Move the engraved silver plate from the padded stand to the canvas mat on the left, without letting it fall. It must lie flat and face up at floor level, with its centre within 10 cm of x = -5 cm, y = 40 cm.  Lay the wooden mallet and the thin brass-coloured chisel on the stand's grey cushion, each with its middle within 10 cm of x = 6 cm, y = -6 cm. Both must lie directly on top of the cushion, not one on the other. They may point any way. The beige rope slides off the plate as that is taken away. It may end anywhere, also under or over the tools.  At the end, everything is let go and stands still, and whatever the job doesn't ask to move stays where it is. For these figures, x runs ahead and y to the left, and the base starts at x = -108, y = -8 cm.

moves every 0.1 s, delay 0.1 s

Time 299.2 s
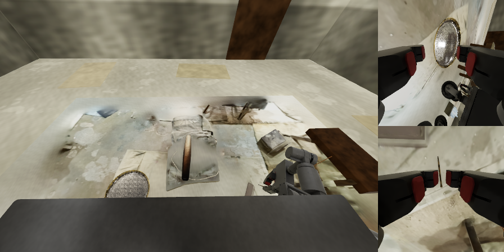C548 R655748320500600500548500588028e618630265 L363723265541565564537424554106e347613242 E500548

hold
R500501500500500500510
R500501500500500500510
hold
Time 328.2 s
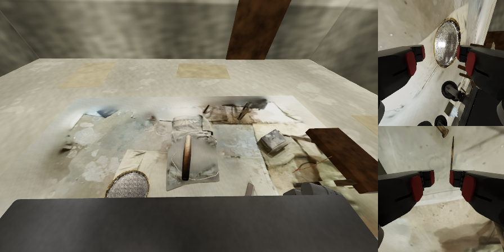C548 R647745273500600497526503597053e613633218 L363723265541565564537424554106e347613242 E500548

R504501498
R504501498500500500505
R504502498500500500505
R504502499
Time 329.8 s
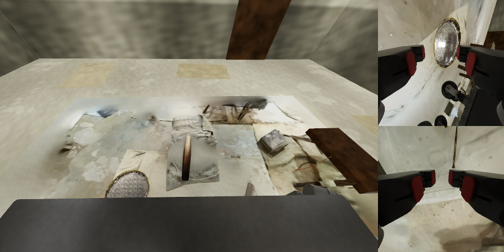C548 R650747271500600496526504596047e614633217 L363723265541565564537424554106e347613242 E500548

R500500500500500500508
hold
hold
R500501500500500500506
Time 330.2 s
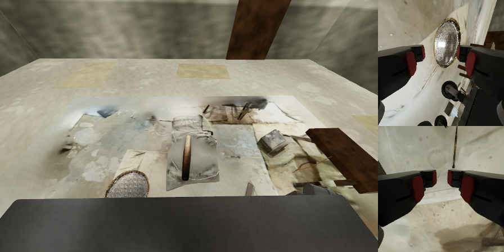C548 R650747271500600496526504596055e614633217 L363723265541565564537424554106e347613242 E500548

hold
hold
R500500500500500500506
R500500500500500500505
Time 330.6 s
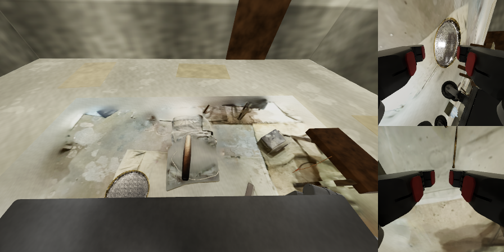C548 R650747271500600496526504596056e614633217 L363723265541565564537424554106e347613242 E500548

hold
hold
R500500500500500500508
hold
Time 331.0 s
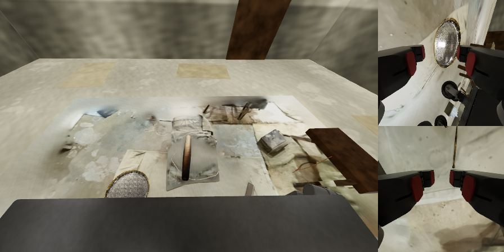C548 R650747271500600496526504596055e614633217 L363723265541565564537424554106e347613242 E500548

hold
hold
R500500500500500500506
hold
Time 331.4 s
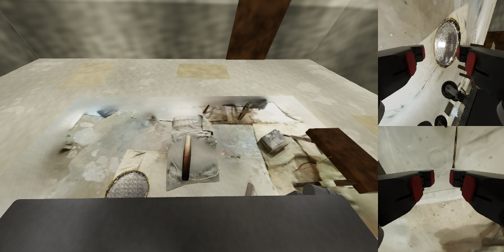C548 R650747271500600496526504596053e614633217 L363723265541565564537424554106e347613242 E500548

hold
R500501500500500500506
hold
hold
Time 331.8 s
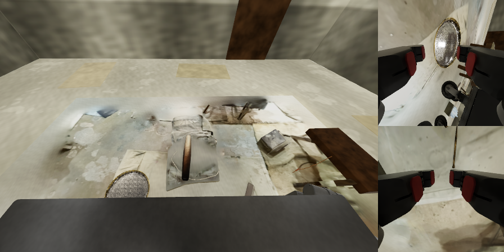C548 R650747271500600496526504596046e614633217 L363723265541565564537424554106e347613242 E500548

hold
R500500500500500500506
hold
hold
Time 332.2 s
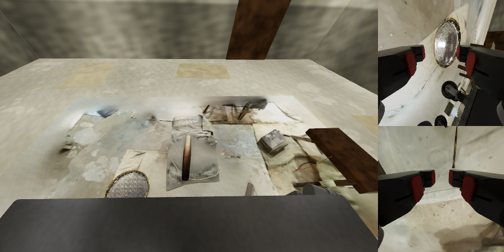C548 R650747271500600496526504596044e614633217 L363723265541565564537424554106e347613242 E500548

R500500500500500500507
hold
hold
R500500500500500500505
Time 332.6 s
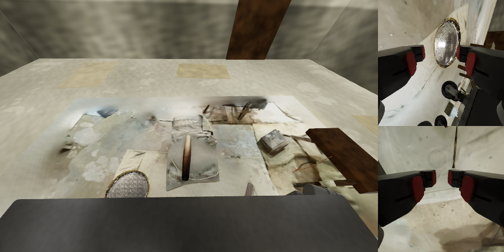C548 R650747271500600496526504596048e614633217 L363723265541565564537424554106e347613242 E500548

R500500500500500500506
hold
hold
R500501500500500500505
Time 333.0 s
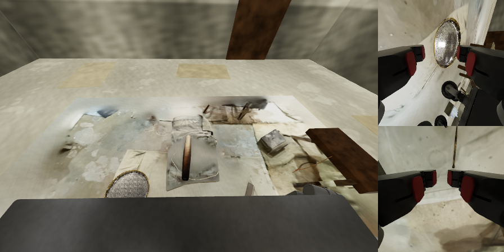C548 R650747271500600496526504596054e614633217 L363723265541565564537424554106e347613242 E500548

hold
hold
hold
R500500500500500500508
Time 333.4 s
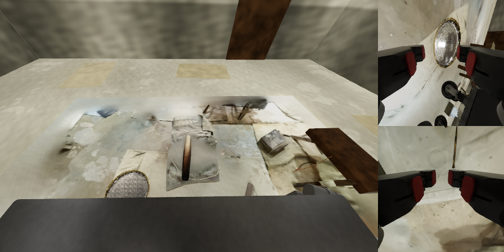C548 R650747271500600496526504596056e614633217 L363723265541565564537424554106e347613242 E500548

hold
hold
R500500500500500500506
hold
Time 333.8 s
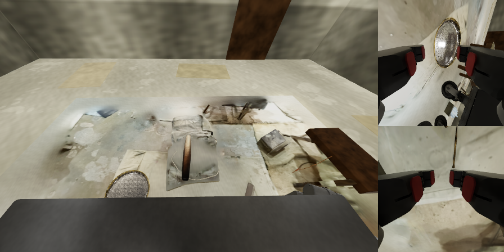C548 R650747271500600496526504596056e614633217 L363723265541565564537424554106e347613242 E500548

hold
hold
R500500500500500500506
hold
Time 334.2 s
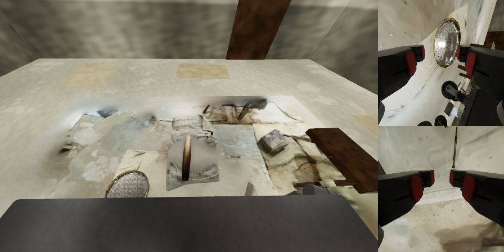C548 R650747271500600496526504596051e614633217 L363723265541565564537424554106e347613242 E500548

hold
R500500500500500500508
hold
hold
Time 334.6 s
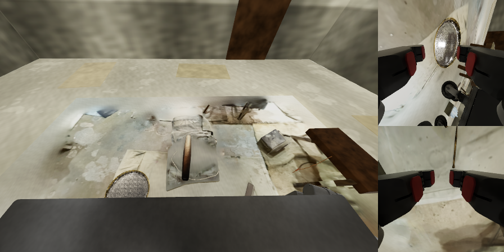C548 R650747271500600496526504596045e614633217 L363723265541565564537424554106e347613242 E500548

R501501500500500500505
R500501500500500500506
hold
hold
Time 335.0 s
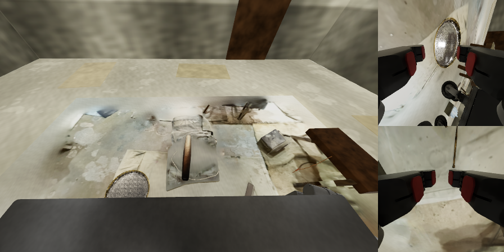C548 R650747270500600496526504596044e615633217 L363723265541565564537424554106e347613242 E500548

R500500500500500500507
hold
hold
R500500500500500500505
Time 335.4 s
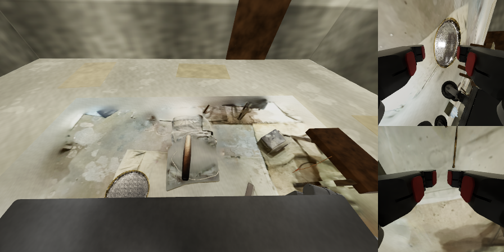C548 R650747270500600496526504596049e615633217 L363723265541565564537424554106e347613242 E500548

hold
hold
hold
R500501500500500500505
